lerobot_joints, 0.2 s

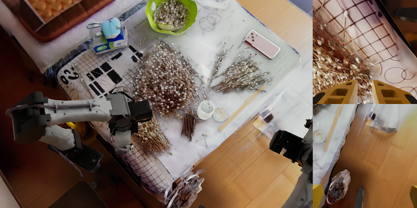R joints -12 78 97 -84 -5 -11, 274 -353 309, 43 1 -90, 0 -100 -1, 94. L joints -46 80 50 -62 0 104, 146 159 81, -2 2 -100, -50 87 3, 14. Camera -59 -77 1088, 33 17 -93, 45 -89 0
{"right_j1.pos": -11.7, "right_j2.pos": 77.7, "right_j3.pos": 96.8, "right_j4.pos": -84.4, "right_j5.pos": -5.1, "right_j6.pos": -10.5, "right_grip.pos": 100, "left_j1.pos": -46.4, "left_j2.pos": 80.1, "left_j3.pos": 50.1, "left_j4.pos": -61.9, "left_j5.pos": 0.3, "left_j6.pos": 103.8, "left_grip.pos": 15}

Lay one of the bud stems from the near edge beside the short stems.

{"right_j1.pos": -11.7, "right_j2.pos": 77.7, "right_j3.pos": 96.8, "right_j4.pos": -84.4, "right_j5.pos": -5.1, "right_j6.pos": -10.5, "right_grip.pos": 100, "left_j1.pos": -56.7, "left_j2.pos": 84.0, "left_j3.pos": 48.9, "left_j4.pos": -56.0, "left_j5.pos": 0.4, "left_j6.pos": 103.1, "left_grip.pos": 17}
